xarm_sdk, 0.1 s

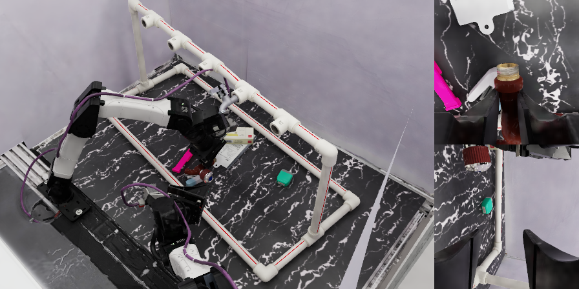R 231 -94 162, 85 47 -24, 28 -2 96, 46. L 365 14 90, 44 -8 -90, -14 -99 2, 20. Camera -258 -605 1155, 49 45 -75, 67 -74 -1
right.set_servo_cartesian([230.5, -93.6, 162.3, 103.9, -8.4, 117.0])
right.set_gripper_position(424)
left.set_servo_cartesian([365.4, 13.8, 90.3, 178.9, -26.4, -7.3])
left.set_gripper_position(185)

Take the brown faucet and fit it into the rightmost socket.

right.set_servo_cartesian([228.0, -56.5, 183.9, 96.8, -4.2, 113.8])
right.set_gripper_position(420)
left.set_servo_cartesian([331.3, 32.2, 109.5, 181.1, -24.7, 2.8])
left.set_gripper_position(0)
